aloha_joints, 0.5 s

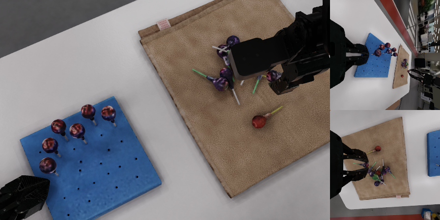R joints -73 -59 91 -113 -11 62 43, 475 -313 68, 24 -5 -97, 95 -18 25, 23. L joints -20 41 -28 -86 10 16 -53, 491 147 27, 28 -73 -62, -94 -34 -3, 0. Camera 236 38 745, 36 -19 -91, -46 -89 0
[-0.342, 0.711, -0.488, -1.507, 0.183, 0.278, -0.927, 0.00, -1.282, -1.029, 1.594, -1.972, -0.195, 1.087, 0.750, 0.24]

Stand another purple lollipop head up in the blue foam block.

[-0.334, 0.713, -0.499, -1.499, 0.173, 0.298, -0.922, 0.00, -1.329, -1.040, 1.589, -2.020, -0.197, 1.128, 0.791, 0.00]
